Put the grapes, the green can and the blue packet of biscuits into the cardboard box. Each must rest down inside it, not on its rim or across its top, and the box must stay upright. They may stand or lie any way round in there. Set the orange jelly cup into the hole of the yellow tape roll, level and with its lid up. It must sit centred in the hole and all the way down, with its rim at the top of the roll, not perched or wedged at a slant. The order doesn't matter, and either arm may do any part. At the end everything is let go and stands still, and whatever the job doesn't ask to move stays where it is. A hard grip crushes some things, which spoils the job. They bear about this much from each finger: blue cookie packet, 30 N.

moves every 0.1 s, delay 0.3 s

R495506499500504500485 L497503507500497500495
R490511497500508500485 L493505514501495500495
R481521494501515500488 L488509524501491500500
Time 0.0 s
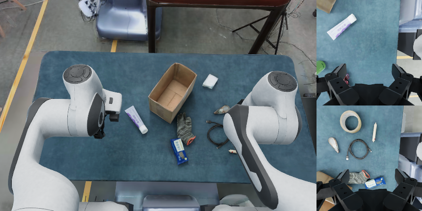C565 R577709320500600498498498400085e573624203 L453710326501600497495497400085e449623210

R473530492501519500500 L484512531501488500500
R468537490501523500500 L481516538500486500500
R467540489501525500500 L479518542499485500500
R476531491501519500500 L484515534499488500500
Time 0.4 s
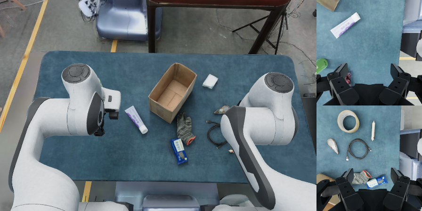C565 R573712320500600498488498401070e572624203 L451711330501600500501500400080e449622214

R477530492502519500500 L483515536499488500500
R476531492502521500500 L482515538499486501500
R479526494501518501500 L485512532499488501500
R477530492501519500500 L483514536499487501500
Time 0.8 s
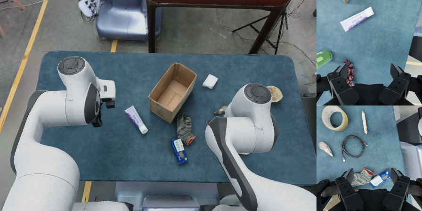C565 R565721317501600499468499405070e569625203 L446715340501600501513501401080e450619224

R474533492501521501500 L481516539498486501500
R477529494500517501500 L483514533498488501500
R475532493500518501500 L481516537498487501500
R473533493500521501500 L479517540498486501500
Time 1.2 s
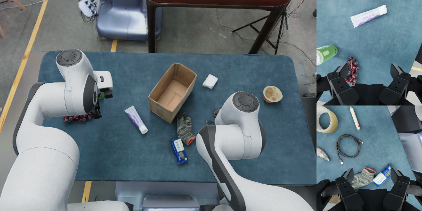C565 R558728316501600500450501413070e568624204 L442718349501600502526501403080e450617235

R476529494499518501500 L482515534499488501500
R474532492499518500500 L481516537499488501500
R472534492499520501500 L479517540499486501500
R476530493499517501500 L482515534498488501500
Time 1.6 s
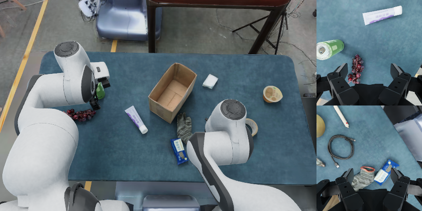C565 R551736314501600501435501424070e566623206 L438721359501600501537501407080e449616246

R474532492499519501500 L481516537498487501500
R473534491499521501500 L479518540498486501500
R476530492500518501500 L482515535499489501500
R476531491499518501500 L481516536499488501500
